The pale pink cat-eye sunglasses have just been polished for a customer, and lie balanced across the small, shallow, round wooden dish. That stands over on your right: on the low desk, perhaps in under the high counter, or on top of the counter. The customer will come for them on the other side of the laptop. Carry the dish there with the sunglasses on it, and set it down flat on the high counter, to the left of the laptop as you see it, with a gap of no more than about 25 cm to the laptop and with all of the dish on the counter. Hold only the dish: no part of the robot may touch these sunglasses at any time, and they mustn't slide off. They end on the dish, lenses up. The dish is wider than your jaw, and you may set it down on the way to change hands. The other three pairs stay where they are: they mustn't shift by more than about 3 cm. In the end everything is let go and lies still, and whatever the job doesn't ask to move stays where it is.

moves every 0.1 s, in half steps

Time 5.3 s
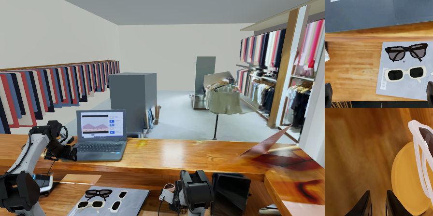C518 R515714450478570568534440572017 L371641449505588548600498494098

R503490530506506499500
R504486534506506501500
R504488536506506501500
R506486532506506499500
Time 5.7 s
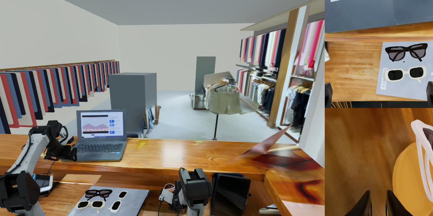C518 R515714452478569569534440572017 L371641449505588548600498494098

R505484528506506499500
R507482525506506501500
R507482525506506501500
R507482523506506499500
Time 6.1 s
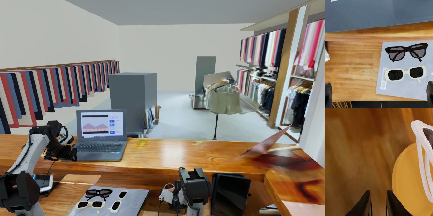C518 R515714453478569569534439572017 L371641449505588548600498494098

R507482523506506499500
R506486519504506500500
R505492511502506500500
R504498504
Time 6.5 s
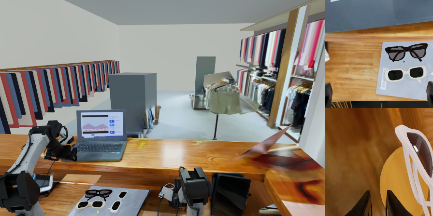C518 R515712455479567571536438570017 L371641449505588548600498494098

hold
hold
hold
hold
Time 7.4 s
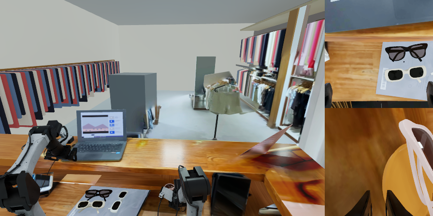C518 R515714456480568570536439570017 L371641449505588548600498494098

R498504520
R498504518
R500506516
R500508514
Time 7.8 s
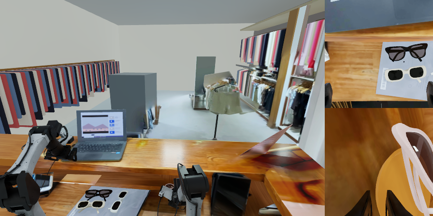C518 R515715459480567571537438569017 L371641449505588548600498494098

R501510508
R502510502
R502508498
R502510496
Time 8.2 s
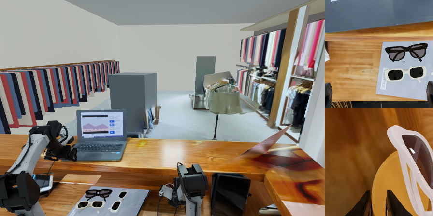C518 R515714461480566572537437569017 L371641449505588548600498494098

R504508496
R504508496
R504508496
R501508494
R499508494
R501508494
R501508494
R501508494
R499508494
R500508496498500500495
R500510498498500500495
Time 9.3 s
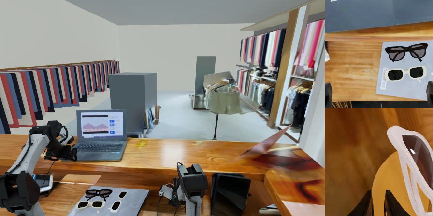C518 R515715461479566572537437568013 L371641449505588548600498494098

R500508498498500500495
R500508496498500500495
R500506496498500500495
R502504496498500500495
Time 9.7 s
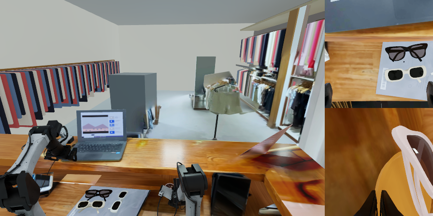C518 R514715461479566572536437569007 L371641449505588548600498494098

R502502496498500500495
R501500494498500500495
R503494488498500500507
R502488484
R503480475498500500500
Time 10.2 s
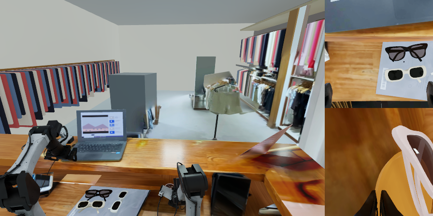C518 R515715460479568571536438570006 L371641449505588548600498494098

R503474470496500502500
R500470462494500505500
R497464460493500509500
R494460462493500513500
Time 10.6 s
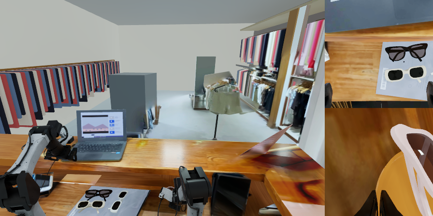C518 R515715452480575563536446576006 L371641449505588548600498494098

R490456469498500514500
R490456479502500516500
R491456495508502513500
R492458499508502513500
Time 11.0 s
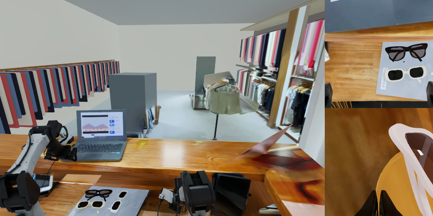C518 R515714446477578558538452579006 L371641449505588548600498494098

R492460499507502511500
R492458497507502511500
R492456499508502513500
R490458501507500511500
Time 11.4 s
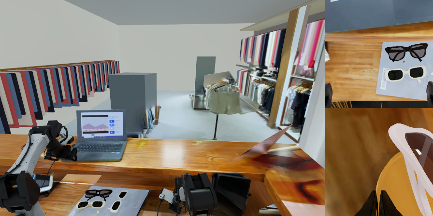C518 R514713443476580555539456581006 L371641449505588548600498494098

R491460505509500511500
R491458507509500511500
R493458509511500511500
R494458515513502511500
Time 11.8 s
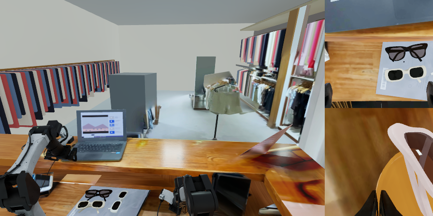C518 R514713441475581553539459582006 L371641449505588548600498494098

R494460519515502508500
R496462519513502509500
R494462519513502509500
R494462519513502509500
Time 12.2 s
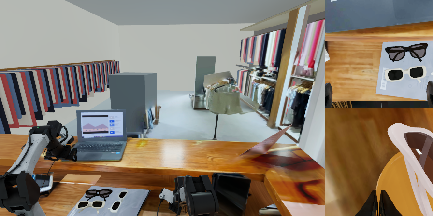C518 R514711441474580554540458581006 L371641449505588548600498494098

R496468517513500507500
R497478512509500505500
R499486508
R499492506
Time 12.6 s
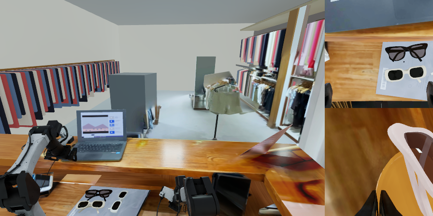C518 R513709443472577557542456580006 L371641449505588548600498494098

R499494506
R501494506
R501494506
R501494506
R501494506
R498496504
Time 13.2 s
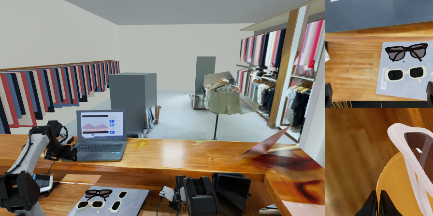C518 R513708443472577557542456580006 L371641449505588548600498494098

hold
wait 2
R499498494500500498505 L500500500500500500495
R497496488 L500500500500500500495
R492490469 L500500500500500500490
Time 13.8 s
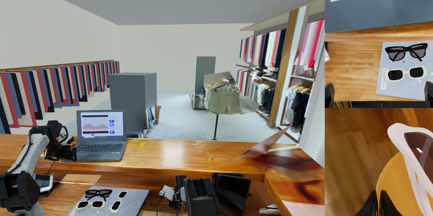C518 R513706443472576559542455579006 L371641449505588548600498494092

R488490449 L500500500500500500490
R484490427 L500500500500500500490
R482500410494504497500 L500500500500500500490
R489512423492506497500 L500500500500500500490
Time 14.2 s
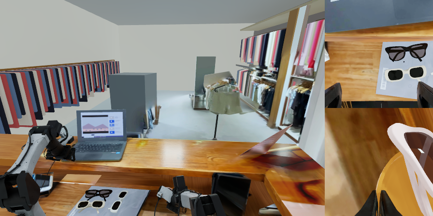C518 R509699434469574560541453578006 L371641449505588548600498494077

R494508426492508497500 L500500500500500500490
R493510420489508495500 L500500500500500500490
R493508418491506495500 L500500500500500500490
R490496427495508494500 L500500500500500500490
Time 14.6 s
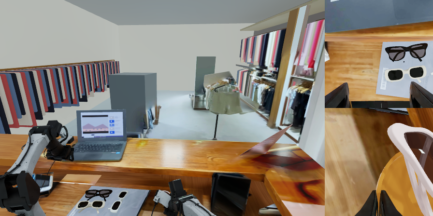C518 R505695422468574559540454579005 L371641449505588548600498494062

R490490431493512493500 L500500500500500500490
R494490448495514494500 L500500500500500500490
R493462473502518496500 L502500502500504502490
R488442481502518496500 L504500502500506502490
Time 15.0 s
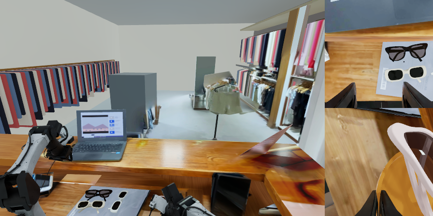C518 R501691411468576556538456581005 L371641449505588548600498494046

R489446489504516498500 L504500502500506504490
R486442502504518498500 L510500503503514506490
R486442504501516494500 L517500506503522510490
R483440506501514494500 L517500506505524511490
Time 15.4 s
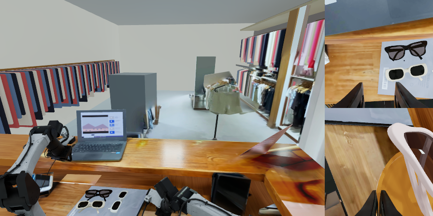C518 R496680409469576557541457580005 L372641449506588548599500488031

R479434510504514496500 L521498508506528513490
R477432511503512494500 L523498507506532515490
R477434513503512494500 L523496507508532515491
R476432515506510495500 L521496508508534517495
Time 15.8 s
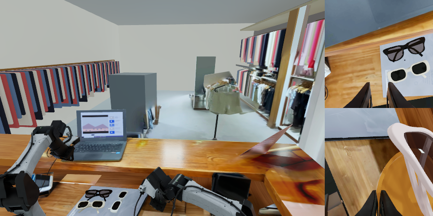C518 R491667410470576557543457579005 L376641451508587549596506473018

R474432515506510495500 L521498506508534517500
R475436513503510494500 L521496506508534517500
R470440524503510494500 L523496505508536519500
R468442534503510494500 L525496507510540519500
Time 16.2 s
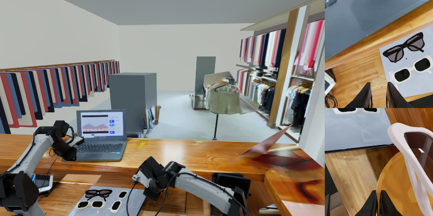C518 R485656412472577557544457579005 L379642452510586550589514457017

R473458531505506493500 L521496508508534517500
R473464541505506493500 L523496505508534517500
R472470554503506492500 L527496507510538519500
R476480553503506490500 L521496508508532517500
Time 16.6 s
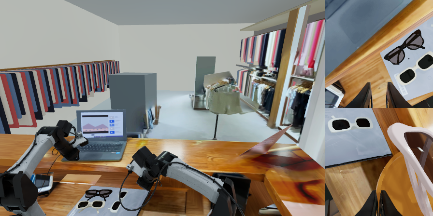C518 R478648418472576559547457577005 L384641453513585551578523442017

R477492559501504488500 L521498506508532517500
R473496565501502490500 L521498508508534517500
R470498570501500490500 L521498510508534515500
R468502572499498490500 L523500509506534515500
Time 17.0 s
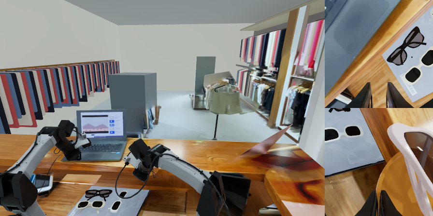C518 R473645429475576560549456575005 L386641454514585551566530431017

R466504576499498492500 L525500511506536515500
R466506574499498492500 L527498511508536515500
R466514574499498492500 L527494511510536515500
R465516577499498492500 L529492511510538515500
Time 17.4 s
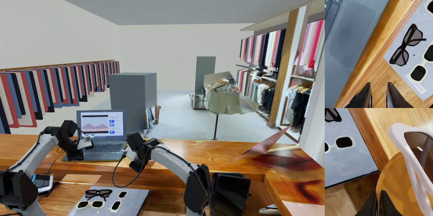C518 R467644441476576561550456575005 L390642454516585550551536422017

R468518574499498492500 L527494511508536515500
R468526576499498492500 L528492513510534513500
R470532576499498492500 L528486513512534513500
R475534565499498492500 L523484511511528511500
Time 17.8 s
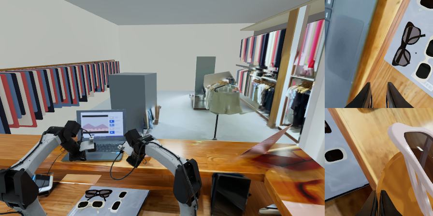C518 R462646453476575561551456574005 L393643455518586548535540415017

R478540557497498490500 L519482512509522507500
R481540548497498492500 L516480512509516505500
R485538546499500492500 L513478511510514503500
R492534531497500492500 L511478507510510501500
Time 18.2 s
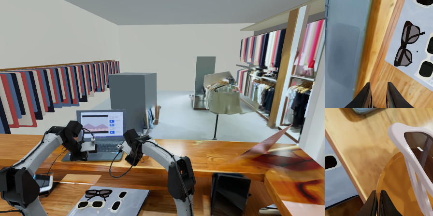C518 R459650461477576561550456574005 L395644456519586547527542413017

R493534525497498492500 L509478507508508499500
R495532523499498494500 L509478507508506497500
R495534523499498494500 L509478507508504497500
R498540518497500490500 L509478507508504497500
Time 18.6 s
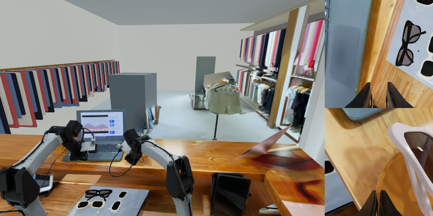C518 R458650463476575562551455574005 L395643456519586548525543413017

R499544512495500489500 L509482505506502497500
R499548512495500491500 L508488503
R501546510497500490500 L506494501
R503548508495500491500 L502498502
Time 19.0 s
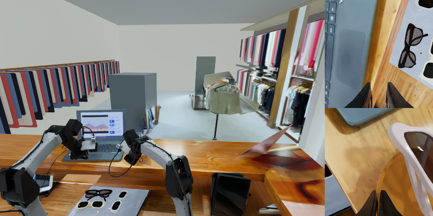C518 R457651465475574563551455573005 L396641456520585549524545414017

R508554503492500487500
R508554501492500487500
R508552503493500489500
R508550501493500489500
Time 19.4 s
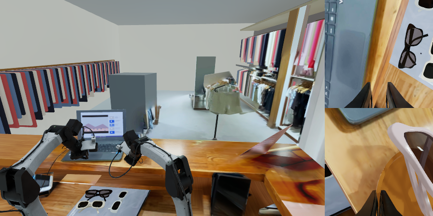C518 R457652465475574563551455573005 L396641457520585549524544414017

R508546501493500489500
R508544501493500489500
R508544501493500489500
R506538501493500489500
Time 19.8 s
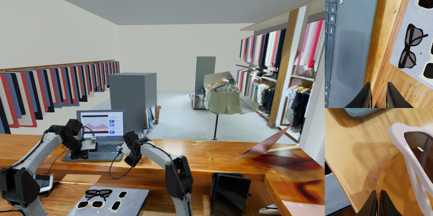C518 R457654465477575562550455574005 L396641457520585549524545414017

R504528502495500493500
R504520500497500494500
R504516500
R504514500
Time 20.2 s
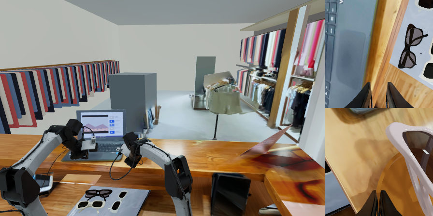C518 R457656465477576561549454575005 L396641457520585549524545414017

R504514500
R504514500
R504514500
R504512498
R502512498
R502512498
R502512498
R502512498
R502512498
R502512498
R502510498
R502510498
R502510498
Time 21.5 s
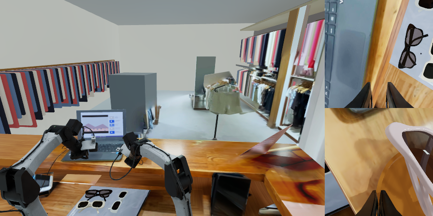C518 R457656466478576562549454574005 L396641457520585549525544414017

R502510498496500498514
R502510498496500498512
R500508498496500500506
R495510494
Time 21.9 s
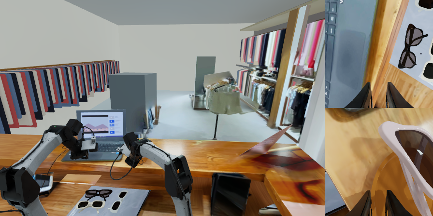C518 R458655466479575563550453573016 L396641457520585549525544414017

R495510494
R495510494
R495504493
R497498490498498502500
R496482482500498504500
R497466474503498508500
R498444462507496511500
R499422456512496515500
R506408451516498516500 L510500501500502500500
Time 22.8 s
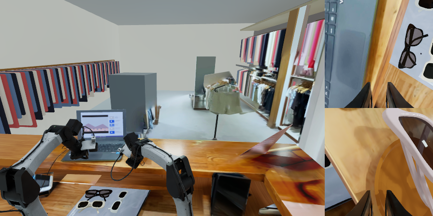C518 R460655463480576562550454573016 L396641457520585549525544414017

R510390450520502520500 L520500500500504500500
R535386452522508520500 L544500501500508500500
R557390453522514520500 L561500501500512500500
R554404460520514518500 L553502502500508500500
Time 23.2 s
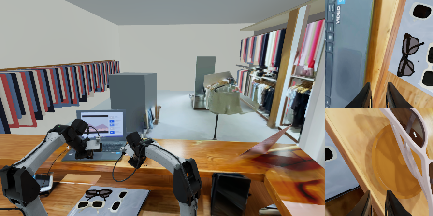C518 R466649456481574565554453570016 L405641456524584548519544412017

R560418465518516516500 L553504502500508502500
R569428468516518514500 L557502502500508502500
R583432466516520514500 L567500502500510502500
R562428477518516514500 L545502503
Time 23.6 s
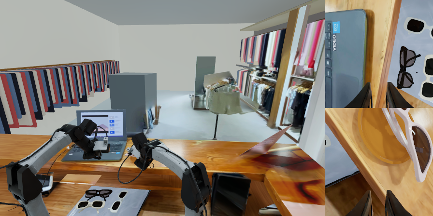C518 R477647451486573567559452565016 L416641456528584546512544411017

R564428477518516514500 L545502505500504502500
R569434474516518512500 L551500504500506502500
R585438468516520512500 L567500504500510502500
R562432477518516514500 L547504505500506502500
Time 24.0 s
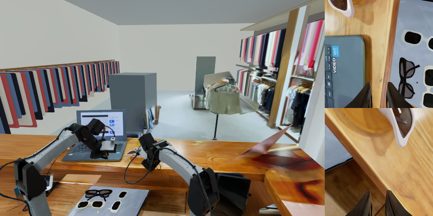C518 R488646447492573568565452559016 L426641456531584544506544410017

R562432475518516514500 L547504505500506502500
R567440472517518512500 L553500504502508502500
R583444468517520510500 L567500502502512502500
R562440475517514512500 L547504503500508502500
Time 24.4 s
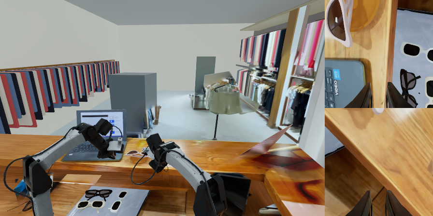C518 R499645443498573569570452553016 L436641456534584542500544410017

R558438477517514512500 L551504504500508502500
R556444475517514510500 L559502503500508502500
R557450473515514510500 L566504500500512502500
R542446479517510510500 L542508501498506504500
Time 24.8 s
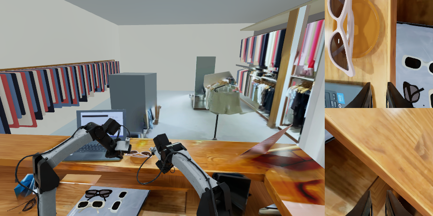C518 R508643440504572569574452547016 L446641456537584540495545411017

R528448485517506510500 L532508502498504504500
R517452488517504508500 L528504501500504504500
R515454488515502508500 L530506499500506504500
R515452488515502508500 L524510499498504504500
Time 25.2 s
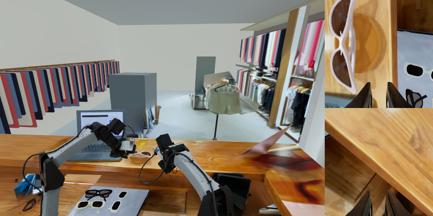C518 R511643440506572569575451544016 L453640456539583539492546411017

R515450488515502508500 L518508500499504506500
R509450489517500508500 L516508500499502506500
R505450489517498508500 L510508499
R503450492517498508500 L508510499498502504500
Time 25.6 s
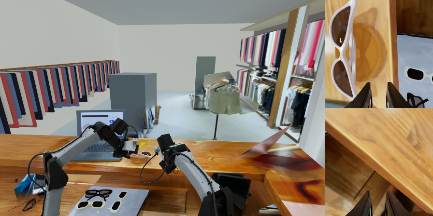C518 R513643439506572569576451544016 L456640456540583539490546412017

R503452492517498508500 L508508499
R503452492517498508500 L512508501498502504500
R501452492517498508500 L512510499
R502456496515498508500 L504512500
